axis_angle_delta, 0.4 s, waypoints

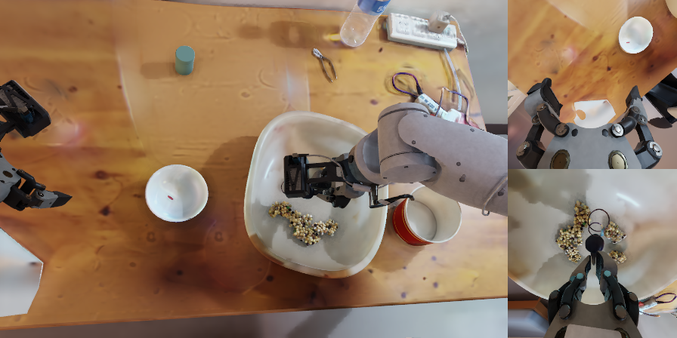R 399 -85 73, 0 20 -98, 100 -5 -1, 8. L 392 391 187, 42 -39 -82, -69 -73 0, 121. Camera 142 205 874, 34 -19 -92, -4 -98 18

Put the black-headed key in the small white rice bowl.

right position: -0.4 8.9 7.1; rotation: 0.70 -0.37 -0.61 1.1; gripper: 0.0
left position: 0.0 0.0 0.0; rotation: 0.99 -0.01 0.15 0.1
